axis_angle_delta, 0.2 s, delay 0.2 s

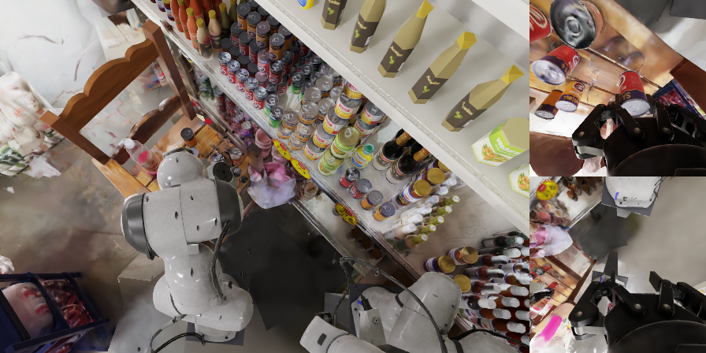R -69 -22 456, -2 9 -100, -98 -21 0, 72. L 368 416 121, 2 40 -91, -100 7 1, 56. Camera 72 133 1335, 30 2 -95, 8 -100 0

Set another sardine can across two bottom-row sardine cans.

right position: 0.0 0.0 0.0; rotation: 0.46 0.89 -0.02 0.1; gripper: 7.1
left position: -1.1 -6.9 4.3; rotation: 0.01 0.02 -1.00 14.6; gripper: 1.6
